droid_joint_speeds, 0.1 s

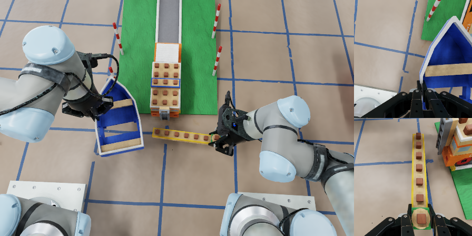R joints 78 -111 152 -127 -61 -98, 276 -157 76, 4 50 -87, 100 -8 0, 32. L joints -101 -65 -126 -79 90 -23, 278 187 216, 0 0 -100, 20 -98 0, 6. Camera -4 -44 900, 39 1 -92, 5 -100 1

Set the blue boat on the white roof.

[-0.01, -0.02, -0.19, 0.29, -0.01, -0.15, 1.00, 0.00, 0.00, 0.00, 0.00, 0.00, 0.00, 1.00]
